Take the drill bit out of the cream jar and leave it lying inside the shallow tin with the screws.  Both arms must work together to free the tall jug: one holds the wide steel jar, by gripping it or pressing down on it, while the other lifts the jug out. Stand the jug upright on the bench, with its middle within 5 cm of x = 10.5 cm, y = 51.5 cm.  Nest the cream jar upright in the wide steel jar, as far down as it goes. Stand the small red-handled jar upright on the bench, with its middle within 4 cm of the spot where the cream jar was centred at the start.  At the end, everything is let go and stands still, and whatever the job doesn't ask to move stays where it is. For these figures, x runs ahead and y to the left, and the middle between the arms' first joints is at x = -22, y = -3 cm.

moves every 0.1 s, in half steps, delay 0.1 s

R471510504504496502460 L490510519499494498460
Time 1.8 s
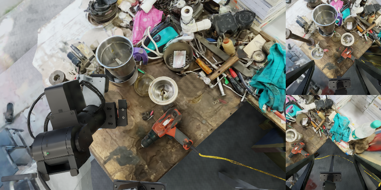C572 R588637276501589546600501496098 L451637280502588548600500495098

R444518509508490503460 L480520541500490497460
R447516509508492503460 L480518541500490497470
R444506512515494502460 L474522552500488497491
R439502516520496504460 L469522556503484497495
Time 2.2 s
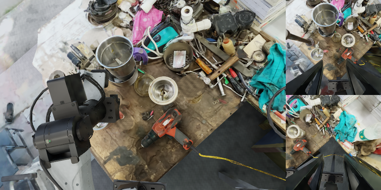C572 R580642276496589545600503503040 L450639284503588547600499497054

R424512516521494506469 L463526567503480497500
R441504517520496504484 L468520557503482497500
R445502522521498506500 L466520559503482497500
R440502526522498504500 L463516561504480499500
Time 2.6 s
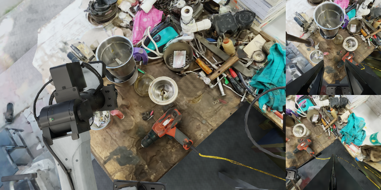C572 R568646278490587549599505511000 L446645292502590545600496504051

R425510523522496507500 L458516571506478498500
R442502521521498506500 L463508561508482501500
R443500526522500507500 L462506563508482501500
R439498527523500509500 L461506565508480501500
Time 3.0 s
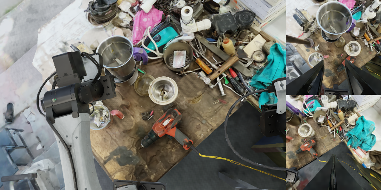C572 R556651279485584552598506518000 L443650300500590543599494512051

R423504524523496509500 L456510575507478499500
R440498523522498507500 L460510561506480500500
R441496527523500509500 L459510559506480500500
R436498530525498510500 L459508562506480500500
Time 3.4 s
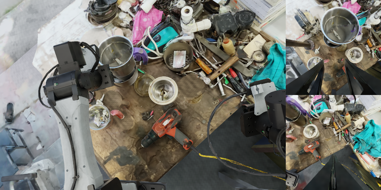C572 R546654280480581555597507525000 L439654308499590543598493519051

R421504529525494510500 L454512572507478499500
R439500527522498510500 L459512559506482500500
R437500531520498511500 L459516557504480499500
R431506533519498510500 L459514559504480499500
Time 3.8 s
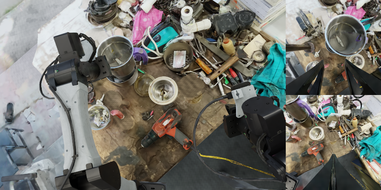C572 R534657282474575560595507532000 L434658318497590542596491526051

R417514532519494510500 L455514571506478500500
R433510529518496508500 L461516555503482500500
R434506531519496510500 L471510533501486502500
R427504532520496511500 L478500514503490503500
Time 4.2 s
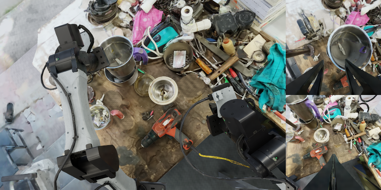C572 R524662284469573561592507538000 L431661326495590543594490532051

R413508531522494513500 L482492507503492503500
R429508528518496511500 L484492506503494503500
R430506529519496513500 L484492506503494503500
R426502530522496513500 L484494506503494503500
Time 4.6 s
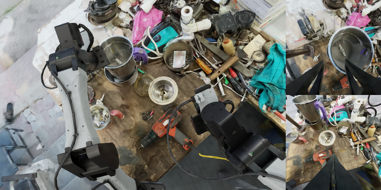C572 R512666286463568563589507544000 L430661327494590543593490534051

R411508529522492513500 L485496505
R427506523518494511500 L490502504
R430504526519494513500 L494504502
R426500527520494511500
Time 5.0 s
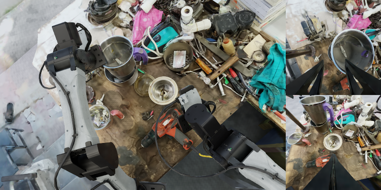C572 R500670288457563565586508550000 L428660327492590543593490536051

R412506526522490513500
R425504523519492510500
R424494529522490513500
R418484537526490515500
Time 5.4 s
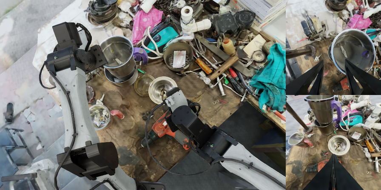C572 R491676289453561564584507554000 L428661327492590543593490536051

R405486540526488515500
R415478534523490514500
R414472538524488516500
R410470543527486519500
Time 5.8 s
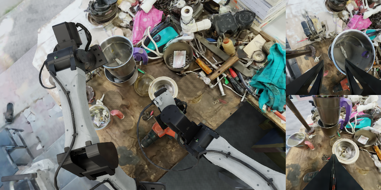C572 R481682292449557564580505559000 L428660328492590544593490536051

R399478548527484519500
R414482535522486516500
R414482535520484517500
R409478539521480519500
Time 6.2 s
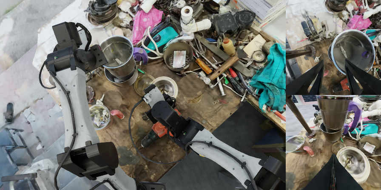C572 R471685298445551566577502563000 L428660328492590544593490536051

R400482547523480520500
R417486538520482517500
R430486535517484514500
R438478533517484514500
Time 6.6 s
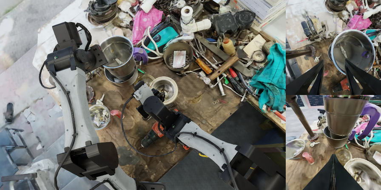C572 R460689304439546565573501568000 L428660328492590544593490536051

R441474533517486514500
R447478527515486514500
R456482525513488512500
R462482523512490511500
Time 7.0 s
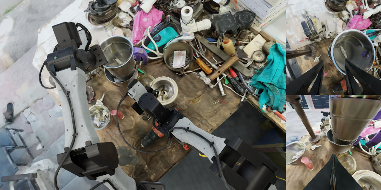C572 R453690307434541563569500572000 L428660328492590544593490536051

R467482523510492512500
R470480523510492512500
R470480523510492512500
R470482523509492511500
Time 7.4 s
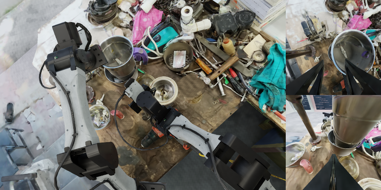C572 R450691309432540562567499574000 L428660328492590544593490536051

R475480519509494511500
R480478517509494511500
R485478513508496509500
R485478513508496509500
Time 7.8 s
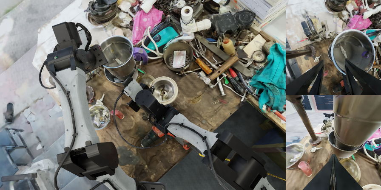C572 R449691310431538561566499575000 L428660328492590544593490536051

R485478513508496509500
R485480513508496509500
R488482510507498508500
R492488507504498505500
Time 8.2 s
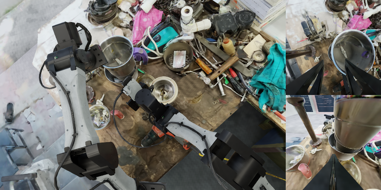C572 R448690311430536561565499576000 L428660328492590544593490536051

R497492503
hold
hold
hold
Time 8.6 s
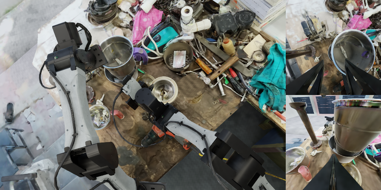C572 R447688312428533561565499576000 L428661328492590544593490536051

hold
R492504509 L493512514500508500500
R482508519 L487524527500514500500
R477510525 L485542537500514500500
R478518524 L488548545503512500500
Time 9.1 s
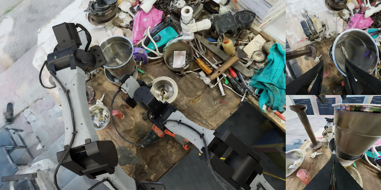C572 R444687314428531562565499576000 L427664328493590542593491535051

R483526520495502494500 L497544545506510500500
R485530516493502492500 L501540544507508499500
R494532508492502491500 L503534531504506499500
R497530505492502491500 L506526522502506499500
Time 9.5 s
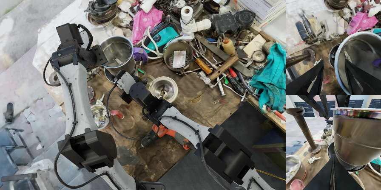C572 R440687318427528562565499576000 L425672334493590543594491534051

R497528505492502491500 L509512513502506499500
R498524507492502491500 L509504511503506500500
R500526506492502491500 L509504511502506499500
R504538502492502491500 L509504508502506499500
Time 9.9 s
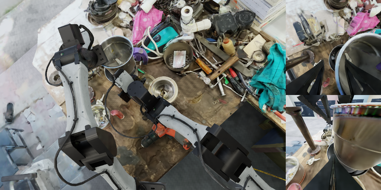C572 R439687319427529562565499576000 L424673335493590543594491533051

R506548500492502491500 L508504506
R506546498492502491500 L507502505
R506544498493502492500 L504504502500502500460
R506538498495502494500 L503504500500502500460
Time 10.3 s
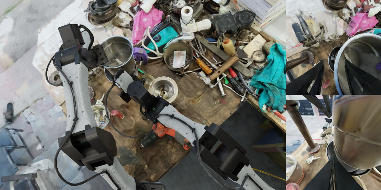C572 R439691320428531562565499576000 L425673335494589544594490532043

R506534498496502495500 L500504500500500500467
R506536498 L497502500498500501488
R506536498 L496500501498496501492
R506536498 L497498497498496501492
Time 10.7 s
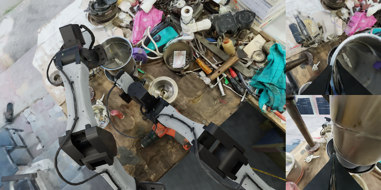C572 R439693320428532562565499576000 L426673336496589545595490530009

R506534498 L497498497498498501492
R507536496496502495500 L497498497
R507536496495502494500 L497498497
R509536495495502494500
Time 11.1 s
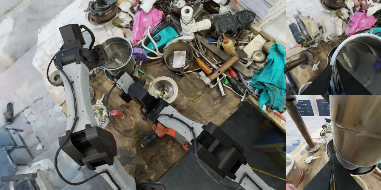C572 R438693320428530562565499576000 L426673336496589545595490530009

R509536495493502492500
R509536495493502492500
R509536495493502492500
R509534495493502492500
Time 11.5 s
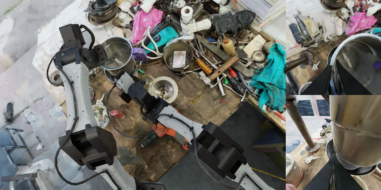C572 R438693320428530562565499576000 L426673336496589545595490530009

R509534495495500494500
R509534495495500494500
R507532496493500492500
R507530496493502492500
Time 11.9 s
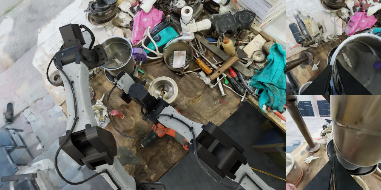C572 R438693320427529562564499576000 L426673336496590544595490530009

R507530496493502492500
R509530498493502492500
R506530498493502492500
R506528498493502492500
R506528498493502492500
R506528498493502492500 L499474498503500500492
R506528498493502492500 L496446498507500502492
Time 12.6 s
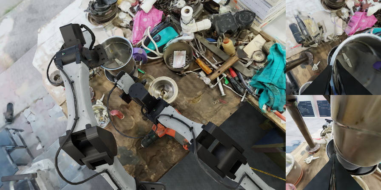C572 R438693319427529562564499576000 L426673336495590544595491530009

R506528498493502492500 L495416497510500502492
R506528498493502492500 L496386498517502501492
R506528498493502492500 L500360506526504499492
R507528499493502492500 L502344506530506501492
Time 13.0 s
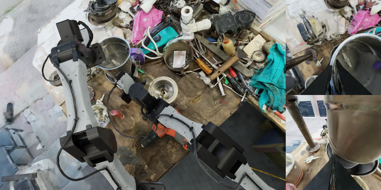C572 R438693319427529562564499577000 L424667334491591541595495532009

R507526499493502492500 L504378507527506498492
R507526499495502494500 L507420508521506497492
R507524499495502494500 L510460505513506494492
R506524498495502494500 L511472509513506494492
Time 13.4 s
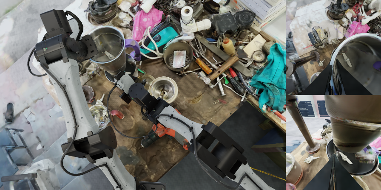C572 R438693319427529562564499577000 L423654333490589544595495532009

R507526499495502494500 L507462518519506494492
R507526499495502494500 L506450522524506497492
R507526499493502492500 L507450520524506497492
R507528499493502492500 L507450520524506497492
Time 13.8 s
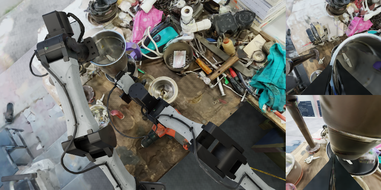C572 R438693319427529562564499577000 L423656332491590543595494532009

R507528499493502492500 L509452519521504497492
R507524499495502494500 L508458512517504498492
R507524499495502494500 L507462505513502499492
R507524499495502494500 L503468500510502502492
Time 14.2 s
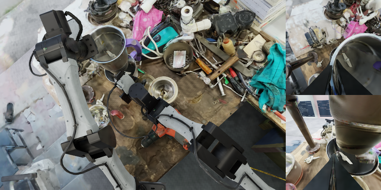C572 R438693319427529562564499577000 L424654335493587548595491530009

R507526499495502494500 L500476500507500502492
R507526499495502494500 L498490501
R507526499495502494500 L497504503
R507528499493502492500 L497510503
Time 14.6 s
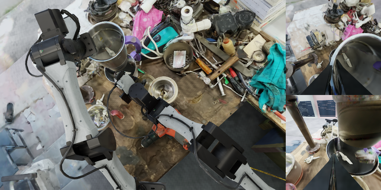C572 R438693319427529562564499577000 L424649335493585552595490529009

R507528499493502492500 L497512503
R507528499493502492500 L480510477497492500492
R507524499495502494500 L464508452496484501492
R507524499495502494500 L464504449496484501492
R507524499495502494500 L456488440500480503492
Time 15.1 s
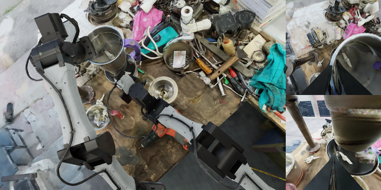C572 R438693319427529562564499577000 L422651331493586550594490531009

R507526499495502494500 L453480440504478505492
R507526499495502494500 L448488428501474504492
R507526499495502494500 L456494440500478503492
R507518499496502495500 L453500440498476504492
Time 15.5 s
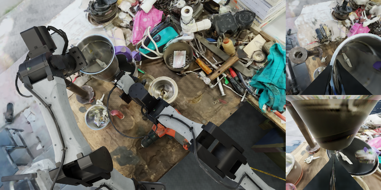C572 R438693319427529562564499577000 L416648321488586550591490539009

R507508499499502498500 L453506437498474504492
R507498499500502500500 L451508426497472503492
R507496499 L458506436497476503492
R507484499503502503500 L459504435497476503492
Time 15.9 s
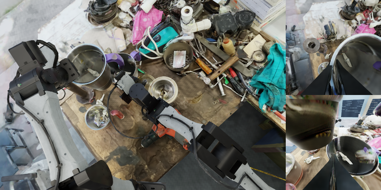C572 R438693319427528562564499577000 L409648310483586548587491548009

R507470499504502505500 L462506432500474503492
R506458500507502508500 L463514421498472501492
R504456502505502506500 L469514437496478501492
R504438502507502508500 L469512437496476501492
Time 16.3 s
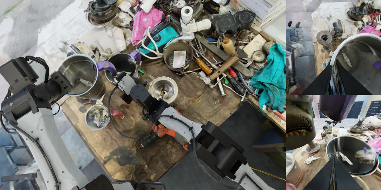C572 R438693319426526562564499577000 L404648299477585547582491557009

R506418500508502509500 L469516434497476503492
R506400500509502511500 L470526417494472500492
R504400502510502512500 L476522433494478500492
R509380498510502512500 L466520439496476501492
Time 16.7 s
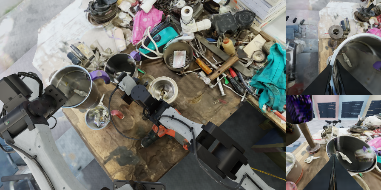C572 R439694318426526562564499577000 L399649287472585544575491566009

R513362494512502514500 L457524442497476500492
R518344490513502515500 L448532431496472498492
R510344496516502518500 L460528450496478498492
R501338504520502523500 L478520477497488500492
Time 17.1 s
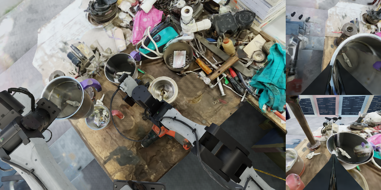C572 R442695316428533561564499577000 L394650278467585540568491573009

R495336510524502527500 L493512498
R494336511524502527500 L500512503
R494336511525502529500 L501514502
R491334511525502529500 L501514502
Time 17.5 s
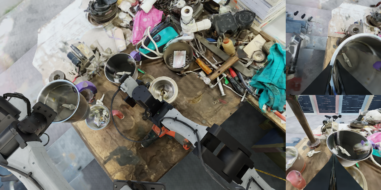C572 R443694316428534561564499576000 L391650276465585540565492575009

R491340511525500529500 L503512500
R509342495521500524500 L475514487496494498492
R525358481516500518500 L447518472497490500492
R536390471509500511500 L434522467497490500492
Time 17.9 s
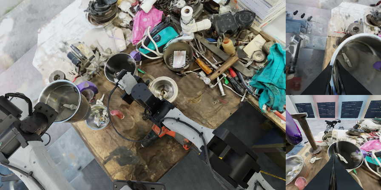C572 R443679316427525563565499576000 L391651276466585539565491576009

R547428462501504504540 L413528470497490500492
R553464457496506498540 L408538482496494498492
R554486456493508495540 L414542495496498495492
R557486453490510495540 L425550505
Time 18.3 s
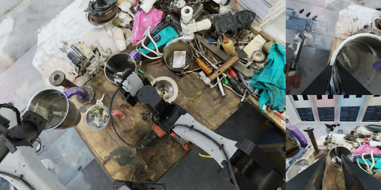C572 R452665309428522565567498574046 L378656269462586534557493582009

R563484453490510495540 L434552510503502500492
R557488456488510495533 L445552513
R561492455488510495516 L462578514
R565500456486510493507 L475604514499506496492
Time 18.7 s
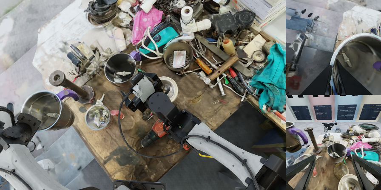C572 R462660305431524569571499571094 L371660269459584535556493583009

R564512458485508492500 L486606512496506493492
R569512464485510492500 L488602516498506494492
R575514467485510492500 L486592523500506497492
R570518471484510490500 L484580527
